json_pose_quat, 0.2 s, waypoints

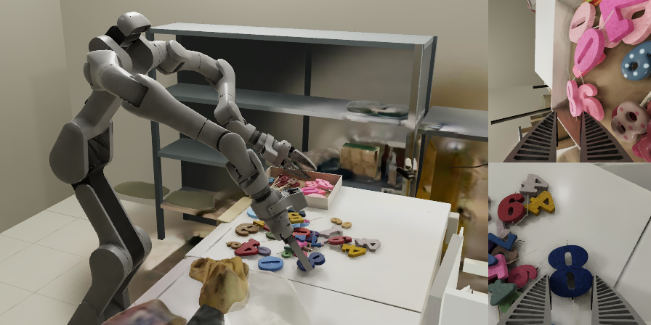R 705 -311 30, 45 21 -87, 52 -85 6, 65. L 574 307 58, 86 14 -50, -49 -8 -87, 37. Camera 1018 -1670 832, -32 88 -34, 94 34 0
{"right": {"position": [0.705, -0.311, 0.030], "rotation": [0.040, -0.929, -0.268, -0.254], "gripper": 0.065}, "left": {"position": [0.574, 0.307, 0.058], "rotation": [0.383, -0.660, 0.559, -0.324], "gripper": 0.037}}

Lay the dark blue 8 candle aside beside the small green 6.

{"right": {"position": [0.705, -0.312, 0.027], "rotation": [0.036, -0.927, -0.273, -0.254], "gripper": 0.078}, "left": {"position": [0.574, 0.307, 0.059], "gripper": 0.038}}
